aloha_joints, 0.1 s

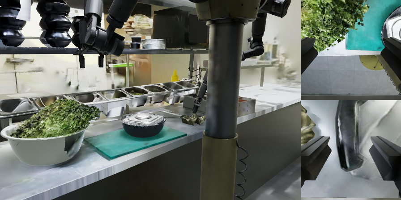R joints -67 52 43 -77 50 55 -18, 427 -334 55, 24 21 -95, 67 -74 1, 52. L joints -126 -79 112 -112 -33 139 -40, 407 420 375, 0 0 -100, 3 -100 0, 78. Camera -590 922 444, 75 -63 -19, -65 -76 0
[-2.204, -1.383, 1.950, -1.961, -0.581, 2.430, -0.693, 1.00, -1.168, 0.915, 0.756, -1.343, 0.877, 0.959, -0.318, 0.68]

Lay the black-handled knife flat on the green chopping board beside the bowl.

[-2.204, -1.383, 1.950, -1.961, -0.581, 2.430, -0.693, 1.00, -1.174, 0.947, 0.756, -1.284, 0.871, 0.928, -0.348, 0.74]
